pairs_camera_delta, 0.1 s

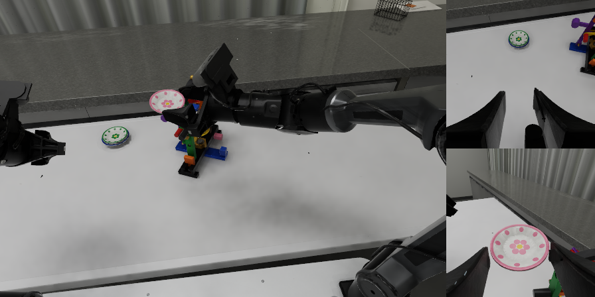R -84 -84 560, -89 -9 44, 37 -71 60, 62. L -317 -2 531, 1 2 100, 100 4 -1, 32. Camera 582, -4 -72 -70

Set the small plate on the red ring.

R: position x=+24 y=-5 z=+18 rotation rx=-1.5 ry=+1.8 rz=-0.4 grip=-7 | L: position x=+0 y=+0 z=+0 rotation rx=+0.0 ry=+0.0 rz=+0.1 grip=+1
